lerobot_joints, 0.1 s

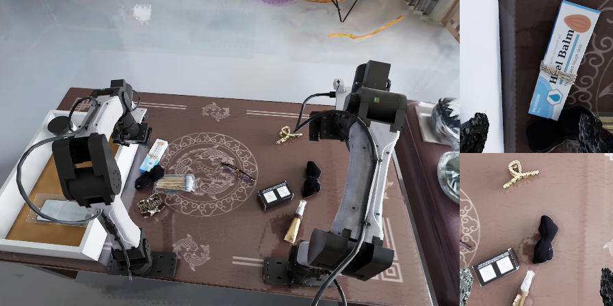R joints -13 77 100 -83 -6 -12, 281 -277 313, 49 -1 -87, -1 -100 0, 94. L joints 10 103 85 -64 0 11, 358 298 115, 13 3 -99, -2 -100 -4, 67. Camera -158 -44 858, 55 3 -83, 5 -100 -1
{"right_j1.pos": -13.4, "right_j2.pos": 77.5, "right_j3.pos": 99.7, "right_j4.pos": -83.3, "right_j5.pos": -5.6, "right_j6.pos": -11.5, "right_grip.pos": 100, "left_j1.pos": 10.4, "left_j2.pos": 103.5, "left_j3.pos": 85.1, "left_j4.pos": -63.8, "left_j5.pos": -0.5, "left_j6.pos": 11.4, "left_grip.pos": 71}

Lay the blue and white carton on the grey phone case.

{"right_j1.pos": -13.4, "right_j2.pos": 77.5, "right_j3.pos": 99.7, "right_j4.pos": -83.3, "right_j5.pos": -5.6, "right_j6.pos": -11.5, "right_grip.pos": 100, "left_j1.pos": 8.8, "left_j2.pos": 103.8, "left_j3.pos": 82.1, "left_j4.pos": -59.8, "left_j5.pos": 2.5, "left_j6.pos": 18.0, "left_grip.pos": 70}
